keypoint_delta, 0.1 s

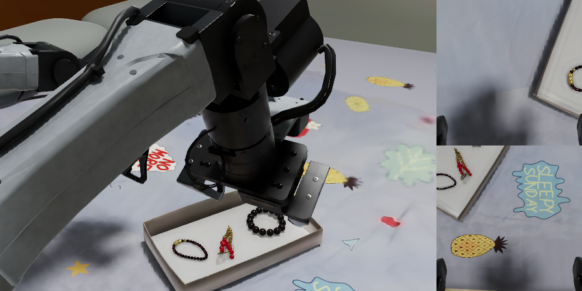R 45 302 407, 19 89 40, 89 2 -46, 97. L -176 434 693, 26 91 32, 79 0 -62, 97. Camera 852, 0 49 87, 100 0 0

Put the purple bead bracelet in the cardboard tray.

done
